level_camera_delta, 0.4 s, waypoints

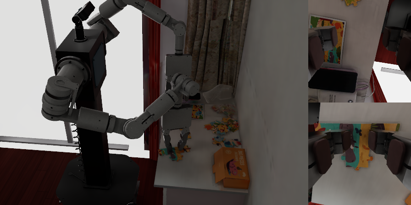R 116 1267 1402, 1 100 0, 99 -1 16, 45. L 141 1163 1737, 0 98 -20, -100 -1 -3, 102. Camera 1284, 0 56 83, 100 0 0

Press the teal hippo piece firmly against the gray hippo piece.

R499469495510501502530 L502498498500500500499
